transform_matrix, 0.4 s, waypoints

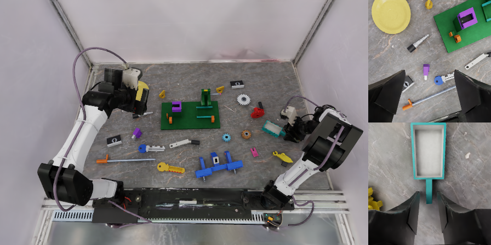R 288 -434 24, 33 48 -81, 83 -55 1, 32. L 330 228 219, 61 -24 -75, -37 -93 0, 87. Camera -160 0 962, 48 4 -88, 2 -100 -3
right matrix: 0.448 0.832 0.326 0.288 0.680 -0.554 0.481 -0.434 0.581 0.006 -0.814 0.024; gripper: 0.032
left matrix: 0.700 -0.368 0.612 0.330 -0.276 -0.930 -0.244 0.228 0.659 0.002 -0.752 0.219; gripper: 0.087

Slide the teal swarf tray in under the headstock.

right matrix: 0.455 0.831 0.319 0.287 0.680 -0.556 0.478 -0.433 0.575 0.000 -0.818 0.024; gripper: 0.000
left matrix: 0.700 -0.368 0.612 0.329 -0.276 -0.930 -0.244 0.228 0.659 0.002 -0.752 0.219
